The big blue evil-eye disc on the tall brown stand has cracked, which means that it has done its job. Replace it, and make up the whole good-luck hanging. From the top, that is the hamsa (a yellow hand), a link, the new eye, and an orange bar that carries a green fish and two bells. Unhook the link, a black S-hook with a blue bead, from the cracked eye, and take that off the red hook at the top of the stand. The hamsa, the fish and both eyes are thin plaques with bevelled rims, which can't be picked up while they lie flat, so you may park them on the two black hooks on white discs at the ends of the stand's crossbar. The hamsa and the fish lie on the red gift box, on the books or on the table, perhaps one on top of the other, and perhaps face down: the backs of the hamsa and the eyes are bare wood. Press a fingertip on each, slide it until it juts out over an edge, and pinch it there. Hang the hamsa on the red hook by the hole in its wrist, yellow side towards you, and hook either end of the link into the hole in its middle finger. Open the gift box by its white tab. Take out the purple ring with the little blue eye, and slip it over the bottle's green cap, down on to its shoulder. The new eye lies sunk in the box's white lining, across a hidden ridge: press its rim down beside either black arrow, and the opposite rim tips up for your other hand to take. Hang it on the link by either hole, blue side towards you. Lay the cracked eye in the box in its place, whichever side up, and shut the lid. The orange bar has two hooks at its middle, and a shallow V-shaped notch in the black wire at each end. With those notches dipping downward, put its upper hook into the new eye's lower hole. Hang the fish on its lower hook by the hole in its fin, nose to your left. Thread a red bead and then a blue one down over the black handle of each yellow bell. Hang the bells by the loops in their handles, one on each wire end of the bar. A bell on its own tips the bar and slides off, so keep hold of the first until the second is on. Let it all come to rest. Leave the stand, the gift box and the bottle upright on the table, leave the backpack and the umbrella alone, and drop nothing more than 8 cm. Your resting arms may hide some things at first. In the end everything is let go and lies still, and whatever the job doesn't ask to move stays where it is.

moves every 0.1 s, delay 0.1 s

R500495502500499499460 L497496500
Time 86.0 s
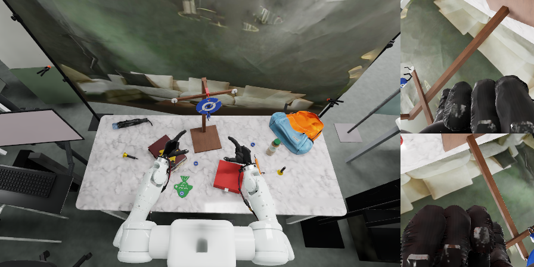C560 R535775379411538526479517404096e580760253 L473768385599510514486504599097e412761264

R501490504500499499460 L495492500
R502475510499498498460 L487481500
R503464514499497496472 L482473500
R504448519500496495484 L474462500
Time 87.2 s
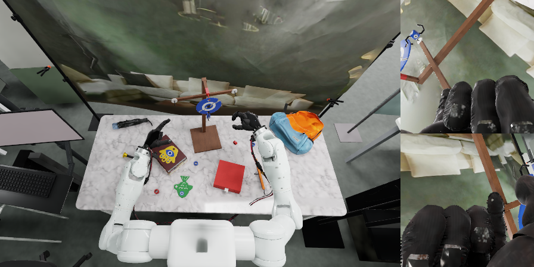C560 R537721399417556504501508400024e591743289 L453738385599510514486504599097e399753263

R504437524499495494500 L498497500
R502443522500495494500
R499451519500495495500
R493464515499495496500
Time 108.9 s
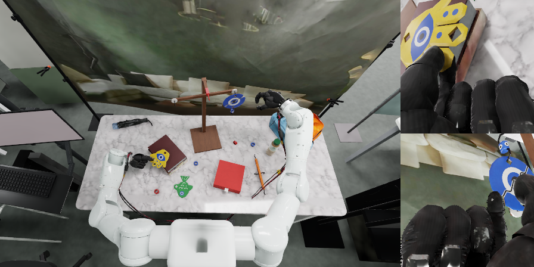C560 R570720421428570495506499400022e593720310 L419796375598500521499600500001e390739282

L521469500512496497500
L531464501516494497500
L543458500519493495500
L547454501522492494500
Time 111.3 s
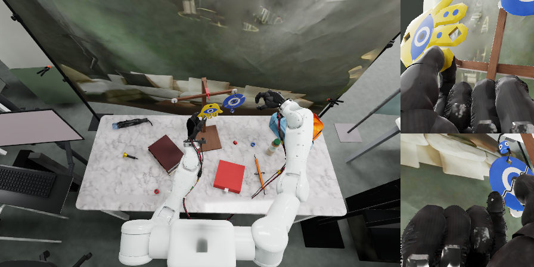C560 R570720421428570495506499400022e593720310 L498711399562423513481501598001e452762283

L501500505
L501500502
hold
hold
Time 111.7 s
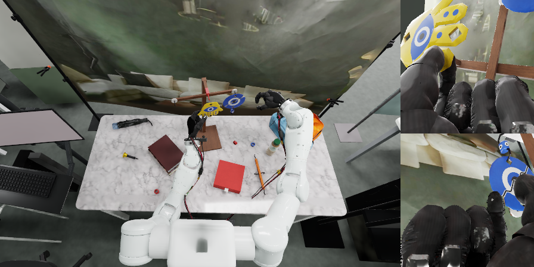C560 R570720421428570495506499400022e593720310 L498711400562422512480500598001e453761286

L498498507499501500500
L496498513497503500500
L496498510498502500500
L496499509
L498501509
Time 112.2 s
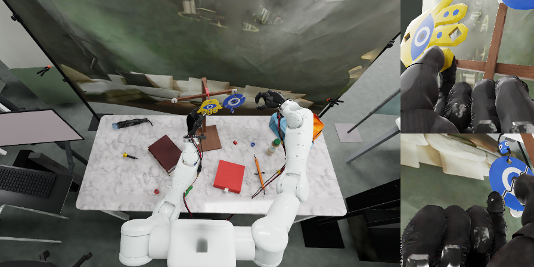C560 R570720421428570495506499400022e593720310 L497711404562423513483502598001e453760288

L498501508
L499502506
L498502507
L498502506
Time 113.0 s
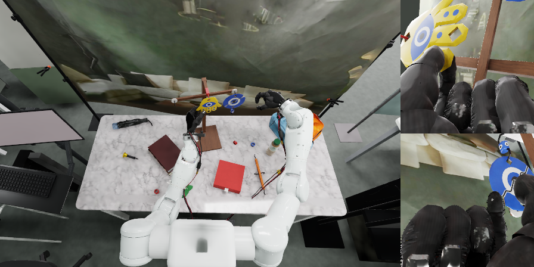C560 R570720421428570495506499400022e593720310 L496713408562423513482502598000e453758291

hold
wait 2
L500500500500500499526
L500500500500500499526
L500500500499500500517
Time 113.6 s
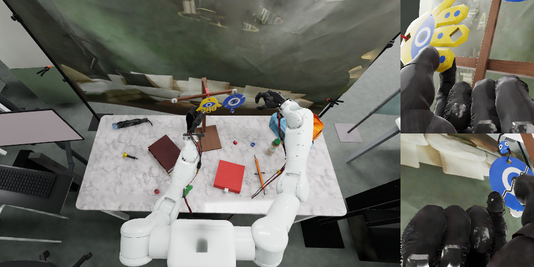C560 R570720421428570495506499400022e593720310 L496713408562422513483502598021e453758291

hold
hold
hold
hold
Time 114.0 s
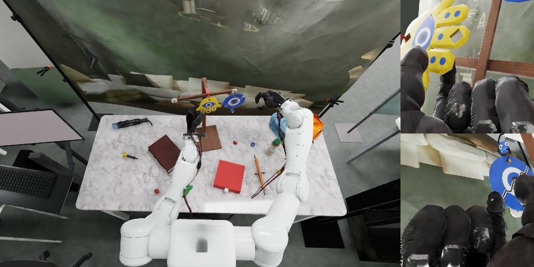C560 R570720421428570495506499400022e593720310 L496713408562423513483503598023e453758291

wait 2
L497504500
L494507499
L487515497
L483520495
L480518490
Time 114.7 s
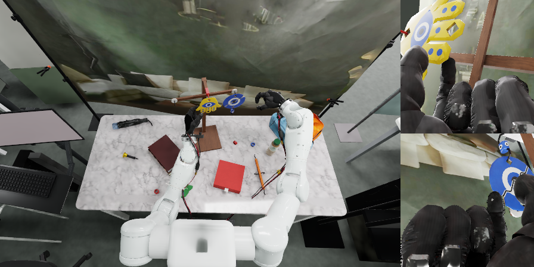C560 R570720421428570495506499400022e593720310 L493716407562422513483503598023e451760289

L480513485
L478506476
L475502471
L478501473
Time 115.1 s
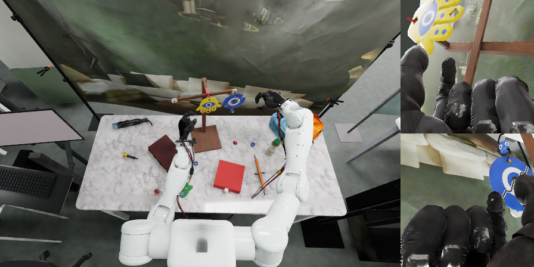C560 R570720421428570495506499400023e593720310 L483720399562423513483503598023e445763281

L481501477
L488501485
L492500490
L497500496
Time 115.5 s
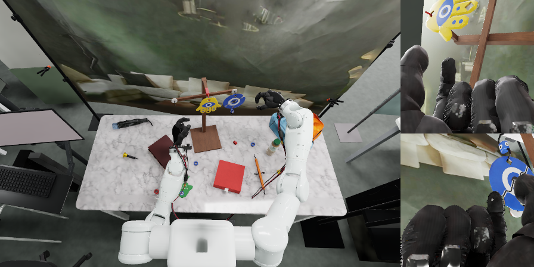C560 R570720421428570495506499400023e593720310 L477720392562423513483503598023e441766274

hold
hold
hold
R501500501500500499500e500499500
R505500503501502496500e502498500
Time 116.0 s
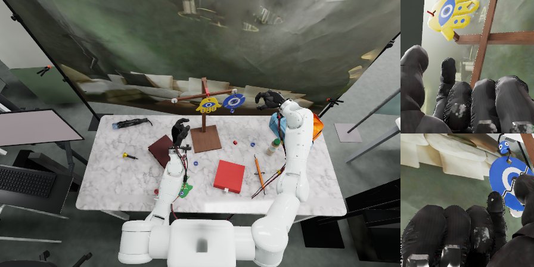C560 R570720421429570495506499400023e593720310 L477720392562423513483503598023e440766273

R510501506503504492500e504497498
R514500509505506487500e507495497
R518499511506508483500e509494496
R522497513508509480500e510492494
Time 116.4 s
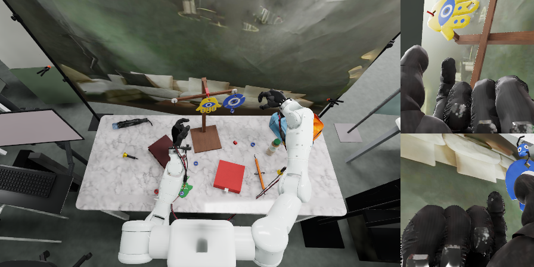C560 R576721425442581505497504400023e595718308 L477721392562423513483503598023e440766273

R525495514511509477500e512492493
R526492513513508474500e513491491
R525488511515507471500e514490490
R522483510517505468500e515490489
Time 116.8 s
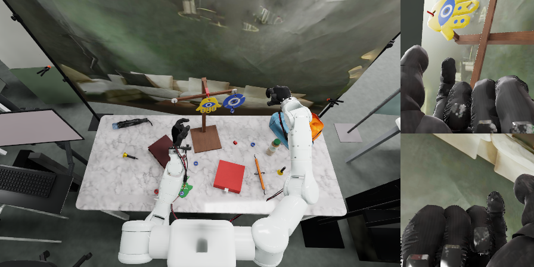C560 R589718430476593527489525404023e600715305 L477721392562423513483503598023e440766273

R516481507519502466500e515490488
R507480503519498465500e515489486
R498482499519494464500e515489485
R487485495519490463500e515489485
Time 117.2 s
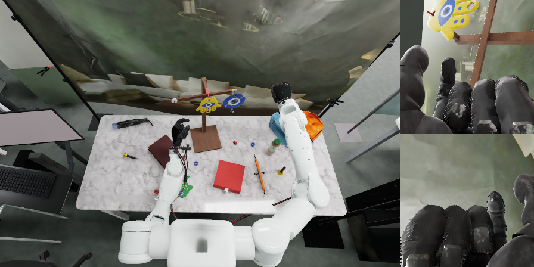C560 R594709432522582552509552415023e606711299 L477721392562423513483503598023e440766273

R477493489517487463500e514490483
R468502483515483464500e514490483
R460512478513480466500e513490482
R458523472510478467500e512491482
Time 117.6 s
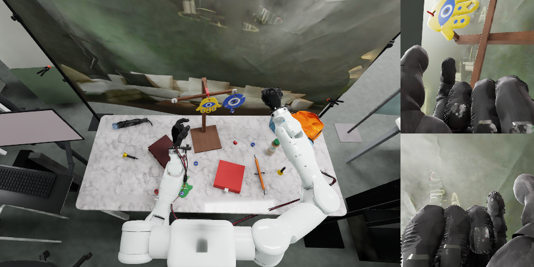C560 R583707427543549576554553435023e612707292 L477721392562423513483503598023e440766273

R456532466507477469500e511492482
R459539461505476472500e510492483
R462543458503476475500e509493484
R468545457501478478500e508494485
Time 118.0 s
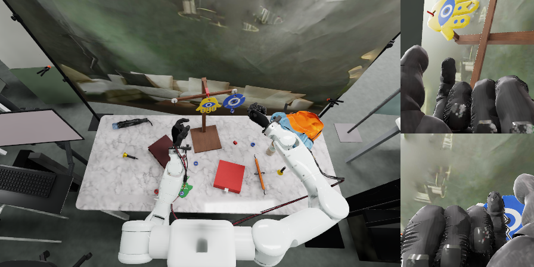C560 R566722412530525592589527464023e616704286 L477721392562423513483503598023e440766273

R473543458500480481500e506495486
R478538461500483484500e505495488
R484532466499486488500e504496490
R489523474499489492500e503497493
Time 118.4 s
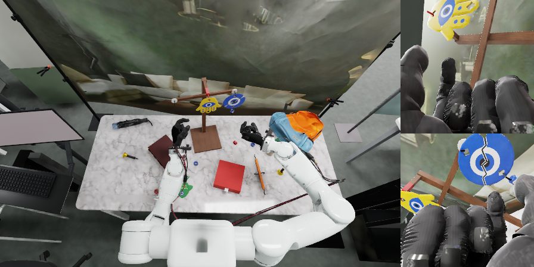C560 R557737397511521597599504488023e618702281 L477721392562423513483503598023e440766273

R494513485499494495500e502499496
R497505494500498498500e501499498
R498501498
hold
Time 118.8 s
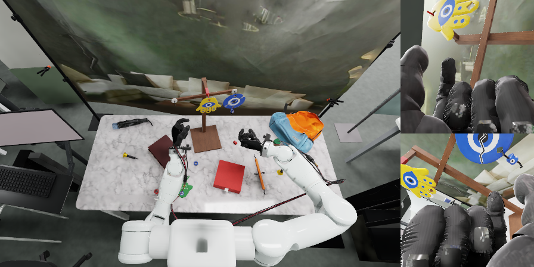C560 R556741393507521598600500493023e618702280 L477721392562423513483503598023e440766273

hold
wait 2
R498502505500500500509
R496504510500500500509
R490508523500500500505
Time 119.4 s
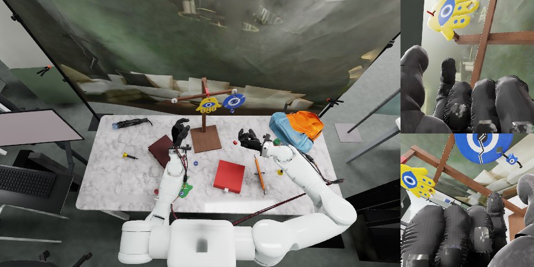C560 R555741394507521598600500493030e617703283 L477721392562423513483503598023e440766273

R485512533
R480517545
R478520553
R479519551
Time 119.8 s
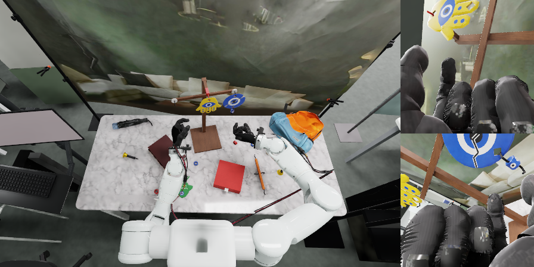C560 R548747411507520598600500493030e609707296 L477721392562423513483503598023e440766273

R483517545
R489514534
R491511526
R496507517
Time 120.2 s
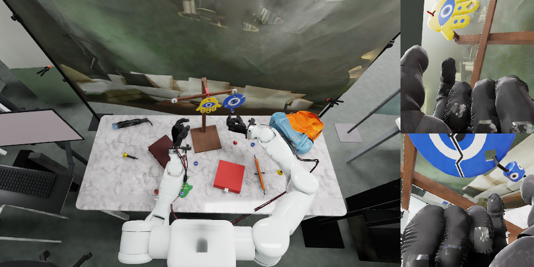C560 R542752425507520598600500493030e597712309 L477721392562423513483503598023e440766273

R496504510
R499503504
R498502501
R498501500
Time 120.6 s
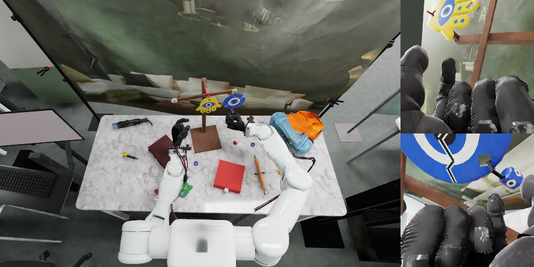C560 R542753428508520598600500492030e593713312 L477721392562423513483503598023e440766273

R498501500
R498501500
R498501500
R497501500
R497501500
R499501499
hold
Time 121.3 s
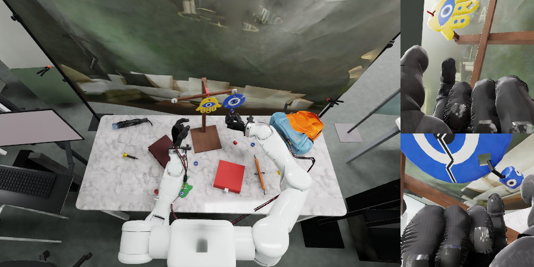C560 R541753428507520598600500493030e592713313 L477721392562423513483503598023e440766273

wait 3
R499502505499500501500
R498503510
R498503511498500501500
R499503508
R500502508
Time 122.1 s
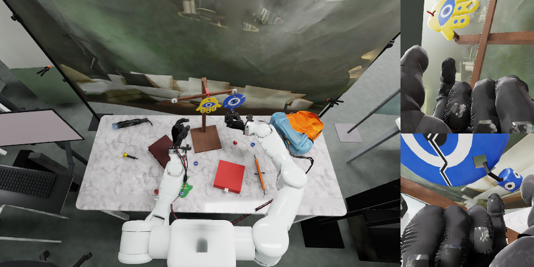C560 R541754431507523597600501493030e589714315 L477721392562423513483503598023e440766273

R499502508
R499501508
R500501508
R500501505
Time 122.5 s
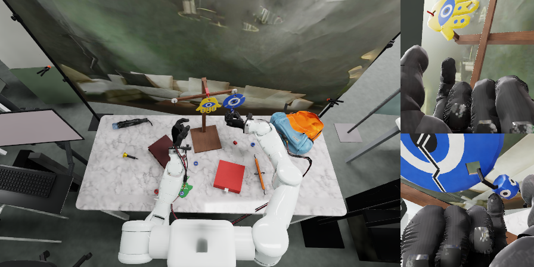C560 R541755434507523597600501493030e585715317 L477721392562423513483503598023e440766273

R500500503
hold
hold
R498499500
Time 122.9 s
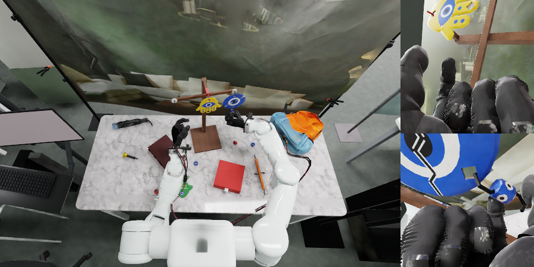C560 R542755435507523597600501493030e584715318 L477721392562423513483503598023e440766273

R498499500
hold
R499500500500500500495
R499500500500500500495
R499500500500500500489
R499500500500500500489
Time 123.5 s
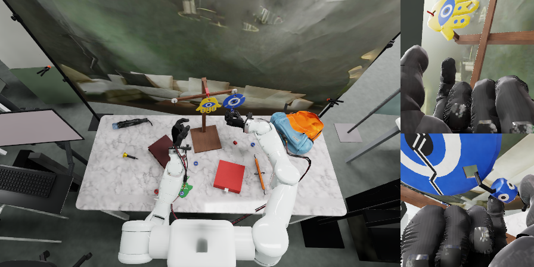C560 R541755435507523597600501493023e584715318 L477721392562423513483503598023e440766273

R500500500500500500489
R500500500500500500492
R500500500500500500492
R500500500500500500495
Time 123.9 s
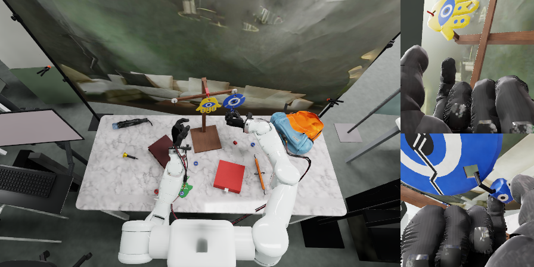C560 R541755435507523597600501493018e584715318 L477721392562423513483503598023e440766273

R500500500500500500495
R500500500500500500505
hold
hold
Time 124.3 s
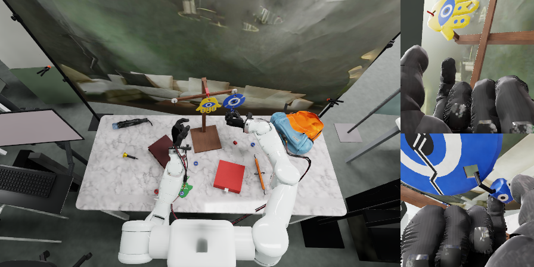C560 R541755435507523597600501493018e584715318 L477721392562423513483503598023e440766273

hold
R500497500
R500495500
R502494499
R503493497
R504494492
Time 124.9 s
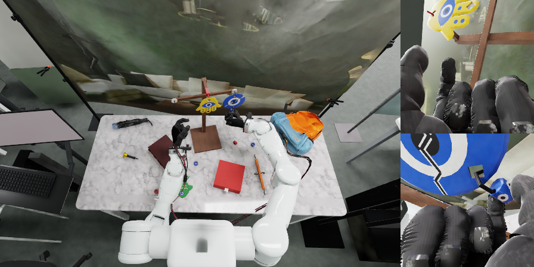C560 R541753434507523597600502493018e586714317 L477721392562423513483503598023e440766273

R503495489
R504498486
R503499484
R503500488
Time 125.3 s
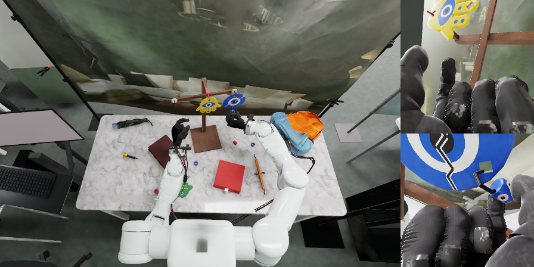C560 R542751429507522597600502493018e592713313 L477721392562423513483503598023e440766273

R502502491
R501502495
R502503498
R501502500
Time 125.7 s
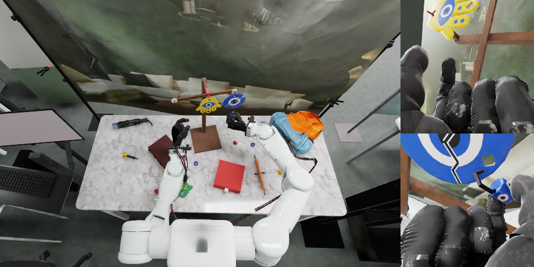C560 R542751427506522597600502493018e595712311 L477721392562423513483503598023e440766273

R501502500
R501502500
R501502500
R501502500
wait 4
R499499497
R497498494
R492494484
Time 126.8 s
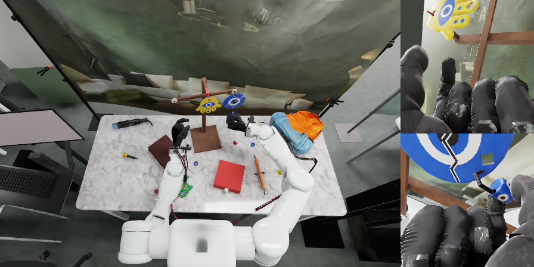C560 R542752426507523597600501493018e596712310 L477721392562423513483503598023e440766273

R488491477
R480486464
R474481455
R468477449501498500500
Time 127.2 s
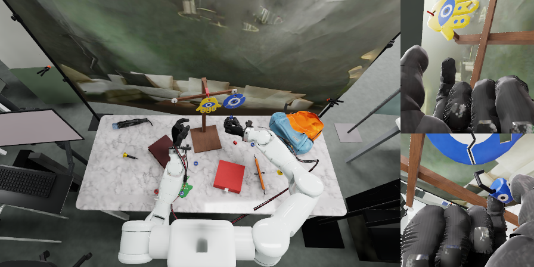C560 R536748414508523597600501491018e603709303 L477721392562423513483503598023e440766273

R464475448
R461472460
R460471472
R461470490502498500500
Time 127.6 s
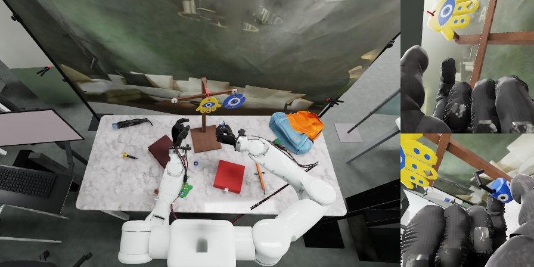C560 R522739398508523597600500492018e608706299 L477721392562423513483503598023e440766273

R461470501
R468474508
R474477510
R484485508
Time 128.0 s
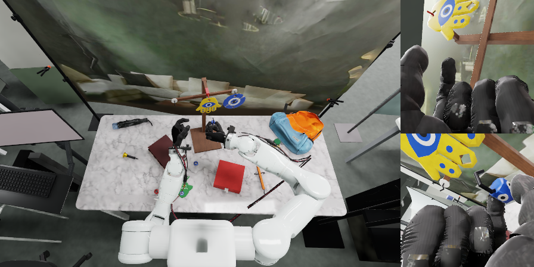C560 R508730400506522597600500494018e604705304 L477721392562423513483503598023e440766273

R489488505
R496494503
R498495501
R500497501
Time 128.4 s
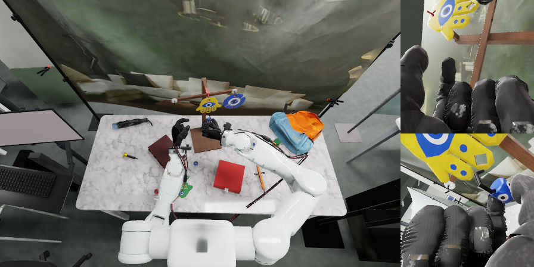C560 R506728401506522597600500494018e602704307 L477721392562423513483503598023e440766273

R500497501
R500497500
R500497500
R500497500
R500497500
R500497500
R500497500
R500497500
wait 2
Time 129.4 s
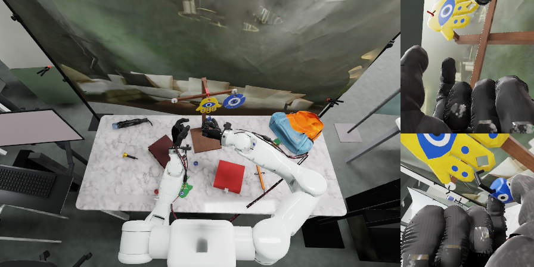C560 R506728401506521597600500494018e601704307 L477721392562423513483503598023e440766273

hold
hold
R498501507500501499500
R497502512499501498500
R497501510
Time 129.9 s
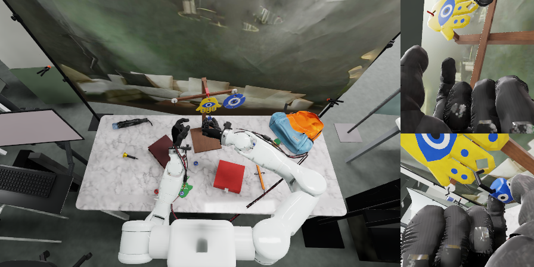C560 R505728404507522597600499493018e601704308 L477721392562423513483503598023e440766273

R498501509
R497502509
R497502507
R497502506
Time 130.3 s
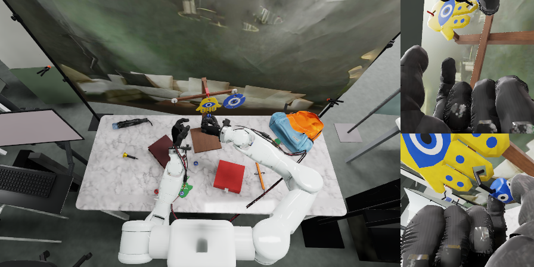C560 R505728407507522597600499493018e598704310 L477721392562423513483503598023e440766273

R498503506
R497503505
R498506504
R498508502
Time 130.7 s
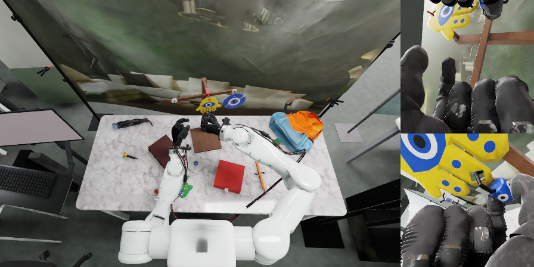C560 R505728409507522597600499493018e597704311 L477721392562423513483503598023e440766273

R499507501
R499505500
R498503500
R498503499
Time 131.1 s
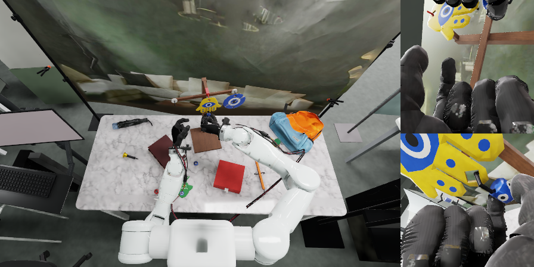C560 R505729409508522597600499493018e597705311 L477721392562423513483503598023e440766273

R498503499
R499503499
R499503499
R499503499
R498503499
R498503499
R499502500
hold
hold
R498501499
R498501499
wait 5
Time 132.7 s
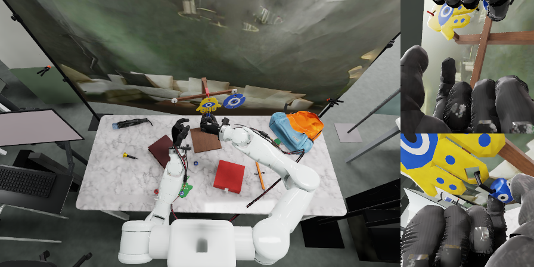C560 R504730409507522597600499493018e596705312 L477721392562423513483503598023e440766273

hold
R500501500500500500522
R500501500500500500522
R500500500500500500511
hold
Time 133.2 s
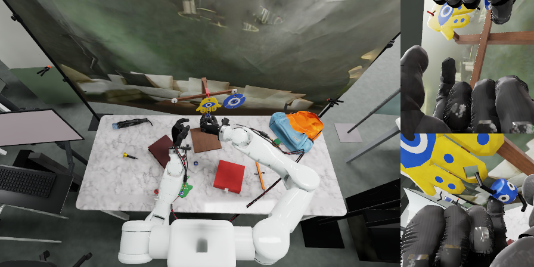C560 R504730409507522597600499493032e597705311 L477721392562423513483503598023e440766273

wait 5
R500498495
R500497490
R501497481
R501497474
